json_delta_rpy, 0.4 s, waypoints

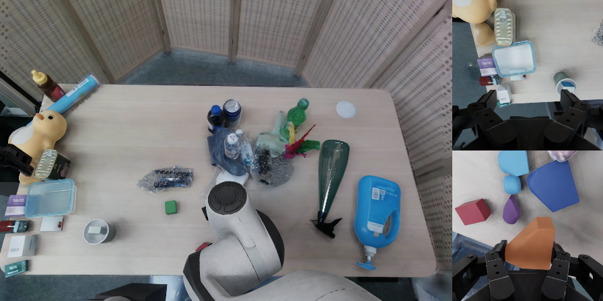R 214 -69 74, -22 -11 -97, 48 -88 -1, 54. L 348 447 280, -17 0 -98, -3 -100 0, 85. Camera 192 -26 854, 36 -1 -93, 3 -100 2

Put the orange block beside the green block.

{"right": {"position": {"x": -7.2, "y": -1.6, "z": 4.5}, "rotation": {"roll": -0.9, "pitch": 0.4, "yaw": 0.1}, "grip": 0.16}, "left": {"position": {"x": -0.1, "y": 0.3, "z": 0.0}, "rotation": {"roll": -0.1, "pitch": -0.2, "yaw": -0.3}}}
